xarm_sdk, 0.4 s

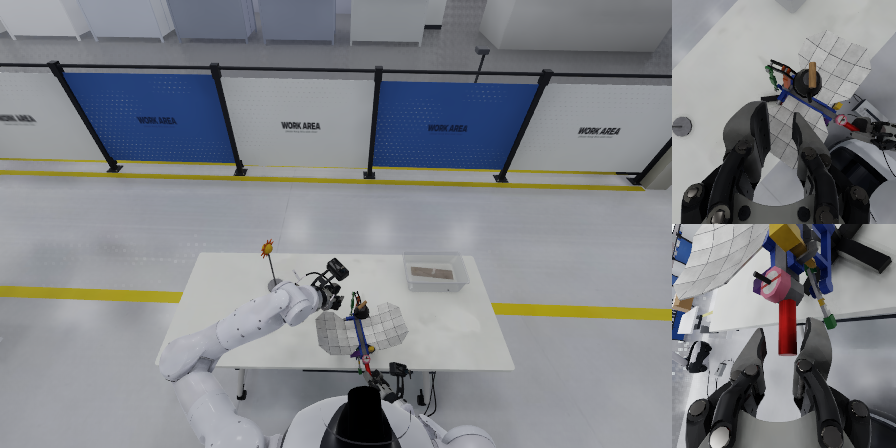R 300 -68 157, 79 52 -34, 15 -69 -71, 36. L 446 44 437, 53 -52 -67, -73 -68 -4, 21. Camera -101 44 1323, 70 2 -71, 3 -100 0
right.set_servo_cartesian([299.7, -68.5, 156.7, -115.5, -38.5, -40.1])
right.set_gripper_position(258)
left.set_servo_cartesian([446.3, 44.4, 437.4, -176.7, -47.9, -49.3])
left.set_gripper_position(150)

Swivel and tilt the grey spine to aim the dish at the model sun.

right.set_servo_cartesian([301.2, -67.5, 155.8, -115.2, -38.6, -40.6])
right.set_gripper_position(41)
left.set_servo_cartesian([446.2, 44.5, 437.3, -176.7, -47.9, -49.3])
left.set_gripper_position(151)
